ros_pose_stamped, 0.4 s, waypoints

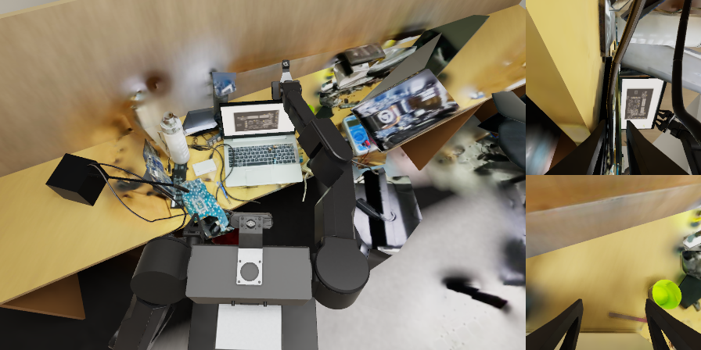R 761 -101 232, 69 8 -71, 12 -99 0, 59. L 293 228 18, 100 1 -4, 4 1 100, 19. Camera -149 -18 1205, 47 -1 -88, 2 -100 2
right_pose: {position: {x: 0.7612, y: -0.1009, z: 0.2324}, orientation: {x: -0.924, y: -0.053, z: -0.377, w: 0.024}}
right_gripper: {position: 0.0594}
left_pose: {position: {x: 0.2930, y: 0.2278, z: 0.0184}, orientation: {x: 0.504, y: 0.514, z: 0.491, w: 0.491}}
left_gripper: {position: 0.0191}

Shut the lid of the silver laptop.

right_pose: {position: {x: 0.7129, y: -0.1088, z: 0.2233}, orientation: {x: -0.935, y: -0.060, z: -0.350, w: 0.024}}
right_gripper: {position: 0.0604}
left_pose: {position: {x: 0.2850, y: 0.2269, z: 0.0223}, orientation: {x: 0.506, y: 0.513, z: 0.490, w: 0.491}}
left_gripper: {position: 0.0216}
